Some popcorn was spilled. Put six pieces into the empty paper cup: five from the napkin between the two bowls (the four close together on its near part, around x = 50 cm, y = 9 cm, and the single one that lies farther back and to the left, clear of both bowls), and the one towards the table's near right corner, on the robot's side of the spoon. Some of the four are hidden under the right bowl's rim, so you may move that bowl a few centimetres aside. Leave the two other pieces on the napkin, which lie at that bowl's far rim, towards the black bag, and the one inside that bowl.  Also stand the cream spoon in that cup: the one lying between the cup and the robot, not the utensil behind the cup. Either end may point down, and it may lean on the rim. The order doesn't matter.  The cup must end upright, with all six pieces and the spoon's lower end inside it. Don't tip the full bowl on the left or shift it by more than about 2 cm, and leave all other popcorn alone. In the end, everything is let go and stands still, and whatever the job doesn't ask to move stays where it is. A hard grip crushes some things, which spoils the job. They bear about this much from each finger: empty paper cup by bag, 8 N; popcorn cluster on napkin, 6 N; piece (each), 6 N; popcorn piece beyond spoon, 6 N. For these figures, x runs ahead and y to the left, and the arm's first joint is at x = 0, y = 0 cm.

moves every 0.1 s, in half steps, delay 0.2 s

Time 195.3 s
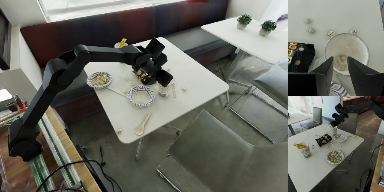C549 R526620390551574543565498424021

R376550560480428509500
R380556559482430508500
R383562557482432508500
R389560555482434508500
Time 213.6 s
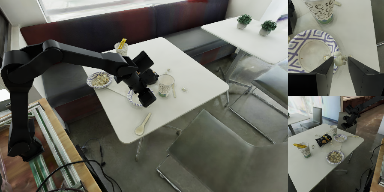C549 R511625363545585527548502412021

R600484604514492472500
R584506583509494481500
R567526560504498489500
R549534535
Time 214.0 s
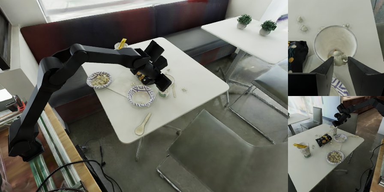C549 R530621384557573538554501416021

R538534525
R518522511
R506506504
hold
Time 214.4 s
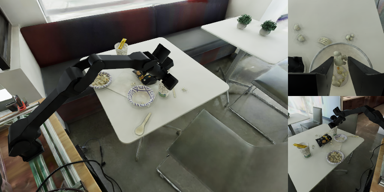C549 R539628391559571539555500416021

R500496500
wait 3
R490488493500500500506
R481480487500500500506
R464466468495496504500
R450456452493490508500
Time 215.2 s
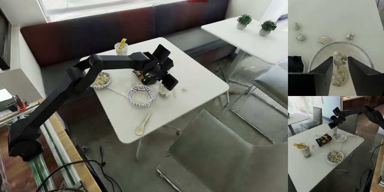C549 R538627390559571538555500416025

R440476415477476521500
R435500389463466534500
R431534377456462539500
R434556383458460539500
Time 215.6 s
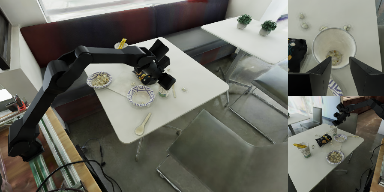C549 R529621379548580536563497423027

R437572390461460535500
R437578395463462534500
R454564418472474526500
R467544442480482518500
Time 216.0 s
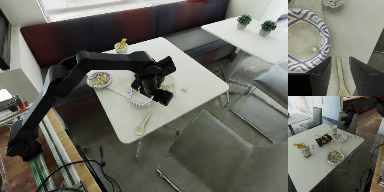C549 R516632356516597519583498444027

R484520474491490509500
R496504491
hold
hold
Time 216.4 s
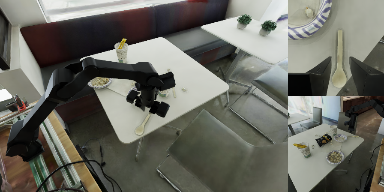C549 R510640346504600508589501454027

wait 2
R503526503
R505552506
R506566504
R505562506500502500500
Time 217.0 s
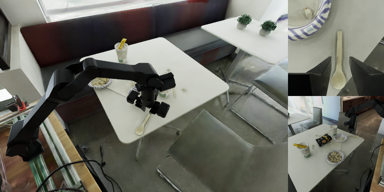C549 R511643346504600509589500454027

R504544505
R502532504
R501516502
R500506500
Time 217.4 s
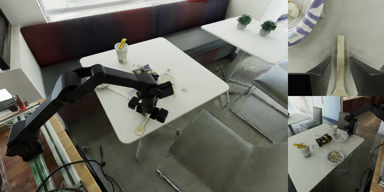C549 R511653348504600509588501453027

hold
hold
R499502498501500502481
R498502501501500502481
R498502501500500500494
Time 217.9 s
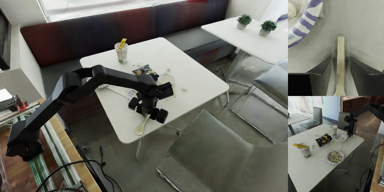C549 R512654348504600509588500453020

R500500500
hold
hold
R500474500504502498500
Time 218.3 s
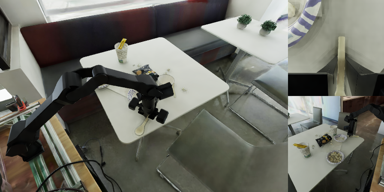C549 R512654347504600509588500453009

R500446500506504495500
R503436501507504492500
R503438501507504492500
R502464499505502496500
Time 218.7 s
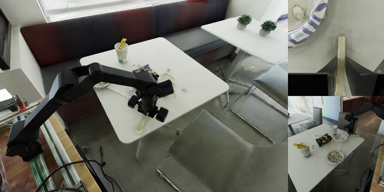C549 R511649348506599511588500452009

R500486500
hold
hold
R504496498
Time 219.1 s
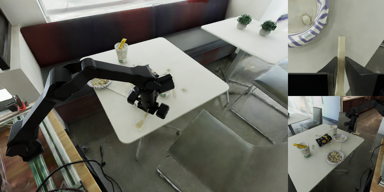C549 R512642348508599514587500451009

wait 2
R508474514511506491500
R519450527521510479500
R532414542535518466500
R540392554545524458500
R543378562552526455500
R544378564553526452500
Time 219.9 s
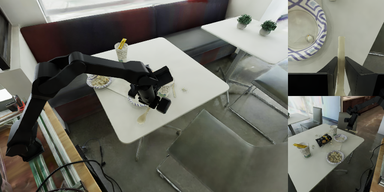C549 R516630353526592529582495443009

R551392574550524455500
R558406584546522457500
R564434598541520464500
R568456603534518469500
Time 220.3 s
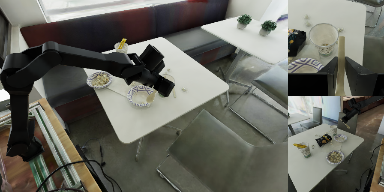C549 R525607367559564550568494427009

R569470600530516473500
R566476597527512477500
R546500567519508485500
R526520539511506491500
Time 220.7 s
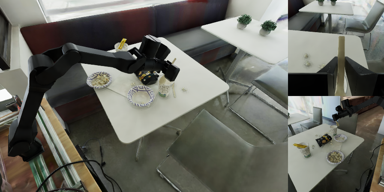C549 R538598387576537554558498419009

R509562509503504497500
R497588497
R490590493
R494576492
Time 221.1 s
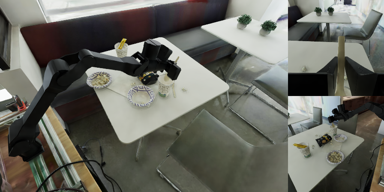C549 R542605393580528553555500416009

R497550497
R499540498
R500522500
R500508500
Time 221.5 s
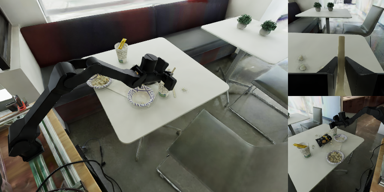C549 R541619392580529553555500416009

hold
hold
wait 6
R500502500500500500535
R500500500502500499535
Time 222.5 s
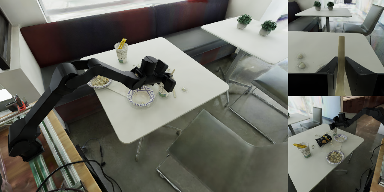C549 R541621392580529553555500416009

R500500500500500500522
hold
hold
hold
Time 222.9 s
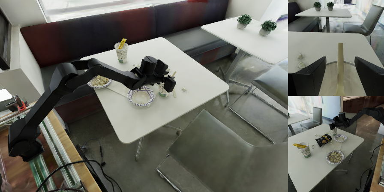C549 R541621392580529553555500416044

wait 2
R481482487499500503500
R461464472
R440444459484500527500
R429432451466500551500
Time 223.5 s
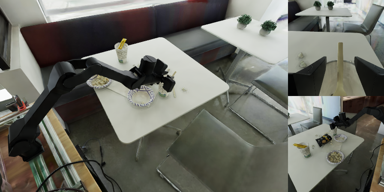C549 R539619391580530552555500416043

R436436454466500551500
R451452465474500540500
R475480483486500522500
R489494496494500507500
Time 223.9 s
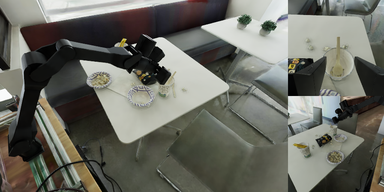C549 R527606383567559544555500416043

hold
hold
hold
hold
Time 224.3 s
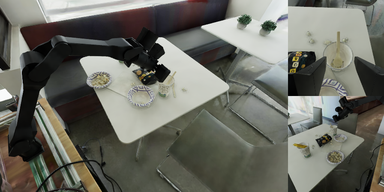C549 R525604382563565542555500416043

hold
hold
hold
hold
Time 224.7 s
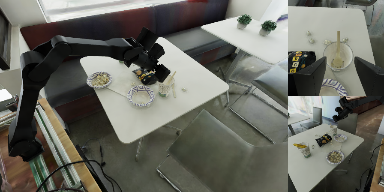C549 R525604382563565542555500416043

hold
hold
hold
hold
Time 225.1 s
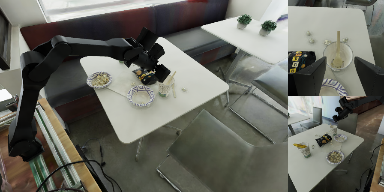C549 R525604382563565542555500416043

hold
hold
hold
hold
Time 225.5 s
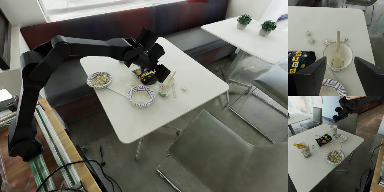C549 R525604382563565542555500416043

done
